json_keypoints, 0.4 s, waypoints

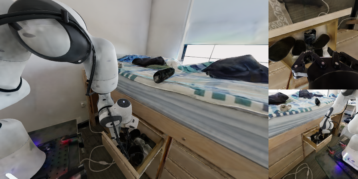R 491 6 -460, 14 22 -97, 5 97 22, 66. Camera 253 -428 120, 52 76 -39, 84 -54 6
{"arm": {"points": [474.2, -19.8, -343.8, 489.3, -35.8, -469.4, 493.3, 48.1, -450.0]}}

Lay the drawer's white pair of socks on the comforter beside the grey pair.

{"arm": {"points": [518.5, 32.5, -396.4, 577.6, 31.3, -509.3, 575.5, 111.5, -478.6]}}
